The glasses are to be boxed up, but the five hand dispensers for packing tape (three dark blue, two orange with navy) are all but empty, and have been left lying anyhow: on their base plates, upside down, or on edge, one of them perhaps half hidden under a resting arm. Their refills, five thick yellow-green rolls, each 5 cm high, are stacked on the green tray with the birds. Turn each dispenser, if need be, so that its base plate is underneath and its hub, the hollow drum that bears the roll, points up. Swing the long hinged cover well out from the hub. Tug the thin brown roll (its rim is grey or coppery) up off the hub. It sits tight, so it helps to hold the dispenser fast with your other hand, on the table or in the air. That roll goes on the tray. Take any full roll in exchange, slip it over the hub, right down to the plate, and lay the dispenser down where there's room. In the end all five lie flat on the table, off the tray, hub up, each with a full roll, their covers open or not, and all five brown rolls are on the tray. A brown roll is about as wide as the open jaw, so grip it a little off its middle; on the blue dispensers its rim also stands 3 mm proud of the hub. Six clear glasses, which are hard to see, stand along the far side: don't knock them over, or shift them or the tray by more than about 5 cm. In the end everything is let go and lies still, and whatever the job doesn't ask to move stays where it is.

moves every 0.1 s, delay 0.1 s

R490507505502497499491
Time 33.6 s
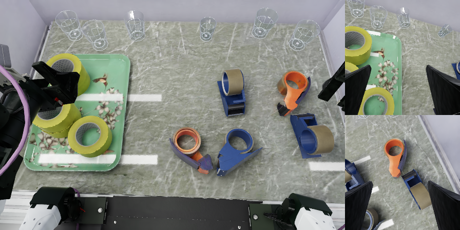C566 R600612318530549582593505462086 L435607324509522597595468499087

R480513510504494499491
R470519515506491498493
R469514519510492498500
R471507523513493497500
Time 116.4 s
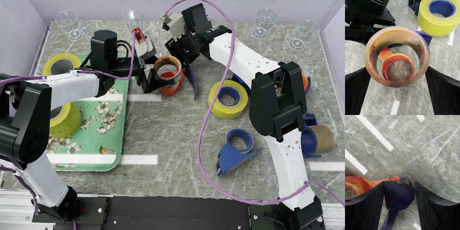C566 R504669381453575546568497573046 L493649356591529529529503404082

R508522489494499495490 L490509491493500503490
R507519490495499496490 L492513494494500502490
R505517491495499497490 L494513496495500502490
R504515492496499497490 L495512497496500502490
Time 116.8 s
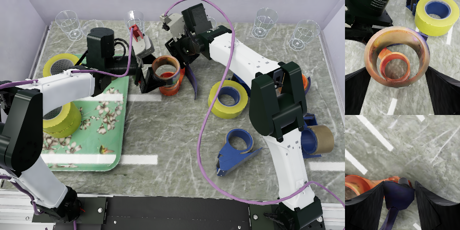C566 R504669381453575546568497573046 L492648354591530528530501404082

R502512493496499498490 L495511497496500502490
R501509493496499499490 L495511497497500501490
R501509494497499499490 L495510498
R501509494497499499490 L496508499
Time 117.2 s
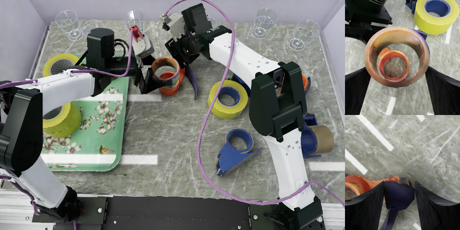C566 R504669381453575546568497573046 L491648354591531528530499405082

R501509494497499499490 L498508498
R501509494497499499490 L500508496
R501509494497499499490 L501507496
R501509494497499499490 L501507496
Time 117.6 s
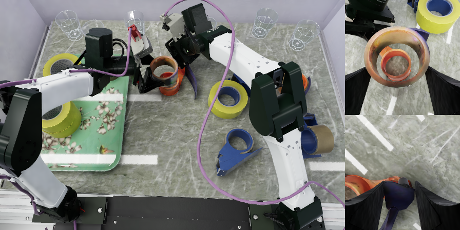C566 R504669381453575546568497573046 L490648355590532529530500405082

R501509494497499499490 L501507497
R501509494497499499490 L501507497
R501508494497499499490 L501506498
R501508494497499499490 L501506499
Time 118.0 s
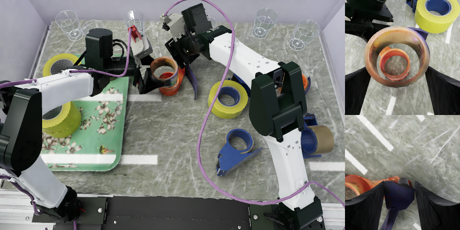C566 R504669381453575546568497573046 L490649354591532528530499405082

R501508494497499499490 L501504499
R501508494497499499490 L501502500
R501508494497499499490
R501508494497499499490
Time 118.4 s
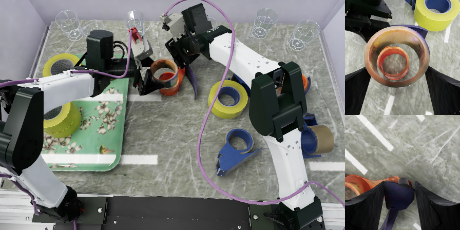C566 R504669381453575546568497573046 L490651354591532527530498405082

R501508494497499499490
R501508494497499499490
R501508494497499499490
R501508494497499499490
R501508494497499499490
R501508494497499499490
R501509494497499499490
R501508494497499499490
R501508494497499499490
R496498497499499502520 L492498495500495500490
R491488500500498506520 L485497489500489500490
R491488500500498506518 L476499487500481500490
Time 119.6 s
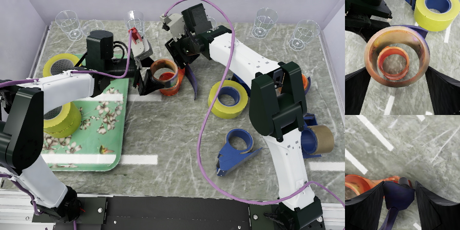C566 R505670380454576545568498573054 L490652353590533528530497405082

R490479505503499507500 L469493491502475500490
R490470509506499508500 L466485503505471500490
R490468511507499508500 L463486510506468500490
R490454511507499508500 L461490513505466500490
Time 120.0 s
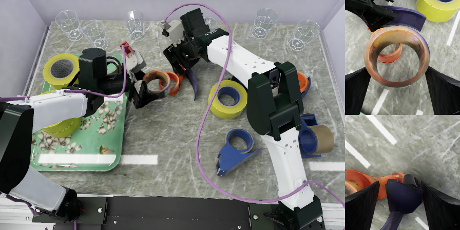C566 R505674378454579541567500574064 L483655346584535541546494411082

R490439511506499507500 L459494512504466500490
R497431504505499505500 L458494512504465500490
R505427497504499504500 L457492512505465500490
R517446481501499502500 L456491512506465500490
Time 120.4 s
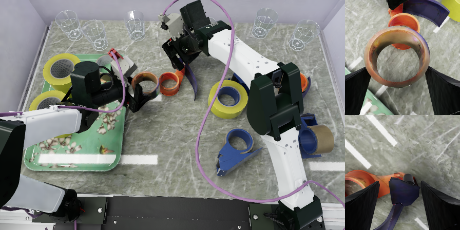C566 R504667379453578541567501575064 L474658345570538561568494427082

R525452472500499501500 L456491511506465500490
R529452469501498502473 L456491510506465500490
R528452471503498502473 L457491508506465500490
R529456476505498503480 L457491507506465500490
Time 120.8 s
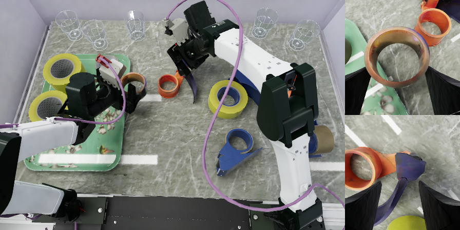C566 R510664367456584533566505575048 L464660346549539578586496448082

R532462477504498502500 L457491507506465500490
R533465477504499502500 L457492506506465500490
R532466479504499502500 L456492504506465500490
R532467476504498502500 L456493503506465500490
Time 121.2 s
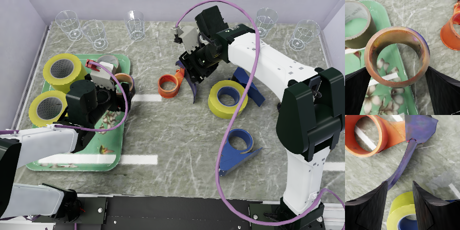C566 R518661356459587528565506576038 L454662346525541588596497473082

R532468476504498502500 L455494502506465500490
R532470475504498502500 L457497501506465500490
R532472474503498501500 L457501500505464500490
R532473474503498501500 L464511498504465501490
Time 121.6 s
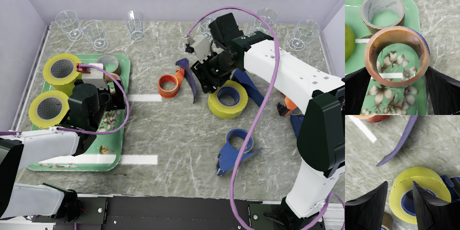C566 R528659345461589524564507576038 L445663347501539592600499500082

R532475473502498501500 L468517497503465501490
R532477472502499501500 L476515499504472501490
R532478471501499501500 L481509502506479500490
R532480471501498500500 L483499504506485501490
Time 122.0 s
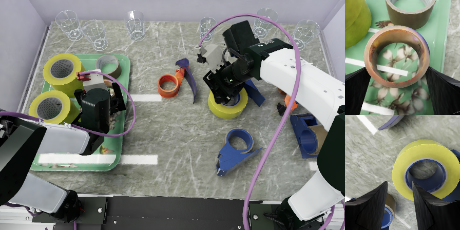C566 R537658335464591520563508577038 L440671346479541589597500522082

R532481470501498500500 L486498502504489501490
R531483470501498500500 L487496501502491502490
R529484472501498500500 L489496500502492502490
R523485479 L489496500502493502490
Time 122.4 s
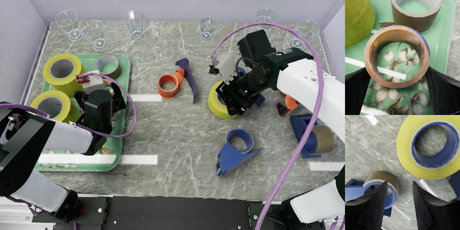C566 R546656324467593515563509577038 L439672346475538589596498527082

R519487483502499502500 L490496501502493502490
R516489486502499502500 L491496501502494502490
R514490488502499502500 L493496501501495502490
R512489490503499502500 L496496502501497501490
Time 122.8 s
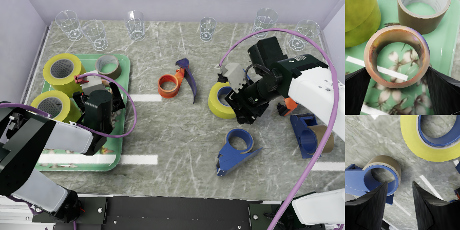C566 R551656318469594512562510578038 L437671346471537588595499532082

R509489493504499502500 L499497502
R507491495504500503500 L501497502
R506493497504500503500 L501499501
R506496498504501503500 L502499501
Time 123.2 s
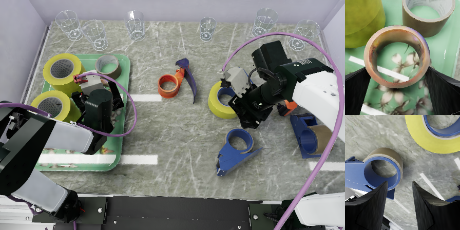C566 R553656314470595510561511578038 L436671346468536588594500534082

R505497499504500503500 L502499501
R504495501505500503500 L502499501
R502492505506500504500
R501489507507501504500
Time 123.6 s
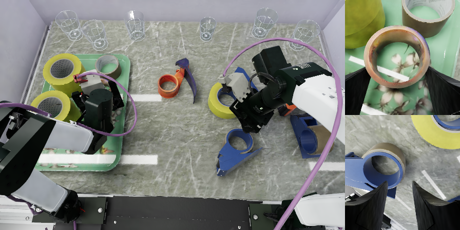C566 R555659312471595507561513578038 L436671346468536588594500534082

R501489508508501504500
R500488508507501504500
R500489508507501504500
R499489508507501504500
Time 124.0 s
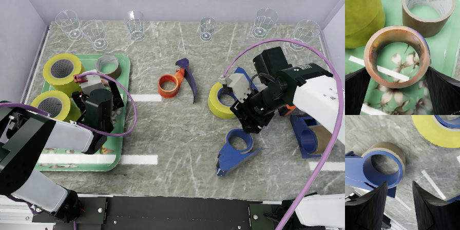C566 R555658312470595508561512578038 L436671346468537587594500534082

R498493507505500503500
R498497504503500502500
hold
R500502500
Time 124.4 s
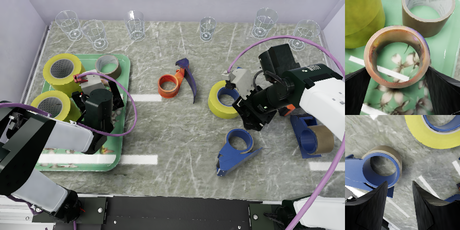C566 R555655314468594514561509579038 L436671346468537588594500534082

R501502499
hold
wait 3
L500499500501500500514
L500499500501500500505
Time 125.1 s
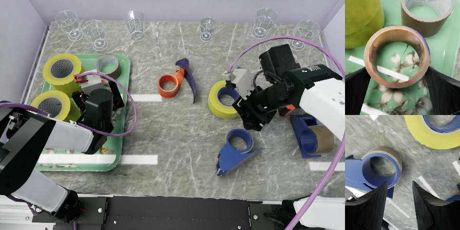C566 R555656314467593514561509578038 L437671346469537588594500534082

L500499500501500500505
hold
hold
hold
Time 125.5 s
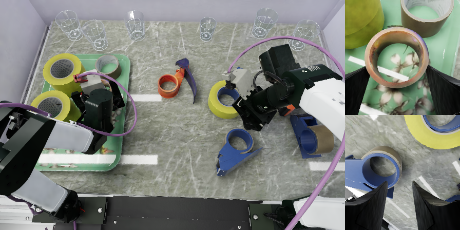C566 R555656314467593514561509578038 L437671347469536588594500534086

L503493491498501500500
L506486482496502500500
L506483477494504500500
L504489474491504500500
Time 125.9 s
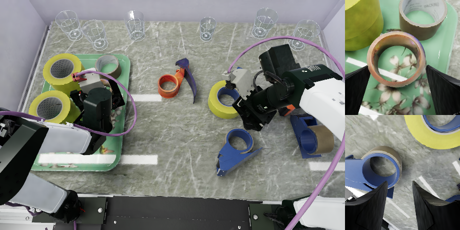C566 R555656314467593514561509578038 L438665346471534589595497532086

L499503472486504502500
L498513470482505503500
L493508468480507503500
L488498468480509502500
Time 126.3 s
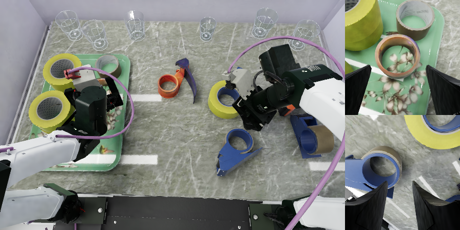C566 R555656314467593514561509578038 L439658341475537589596496528086

L481490471480511501468
L474487475479511501468
L472492478477513502476
L474497477474516502500
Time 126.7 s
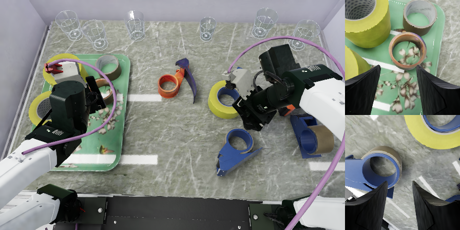C566 R555656314467593514561509578038 L433649337481545587597496523055

L476499477474518501500
L478497477475519500500
L481496477477519499500
L484496478479519499500
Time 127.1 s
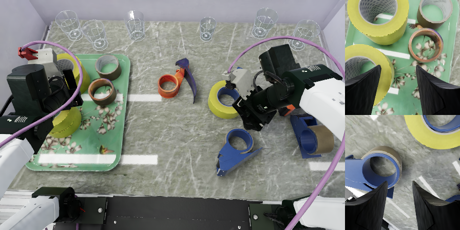C566 R555656314467593514561509578038 L421642334487558580599500516055

L492505481482516498500
L498516484484514498500
L503522486486512497500
L504519489489509498500
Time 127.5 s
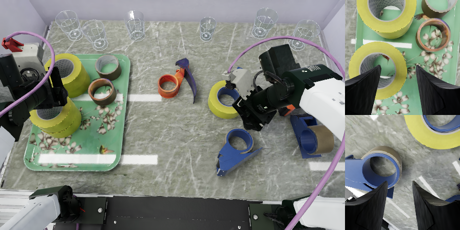C566 R555656314467593514561509578038 L416640331495567574600501506055

L503512493493506498500
L503508496495505499500
L503507497496504499500
L502507497496503499500
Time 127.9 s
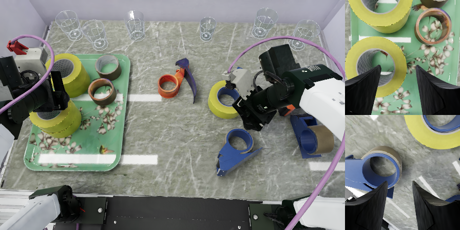C566 R555656314467593514561509578038 L416642329498570572600501502055

L502506497496502499500
L501506497496502499500
L501504498497501499500
hold
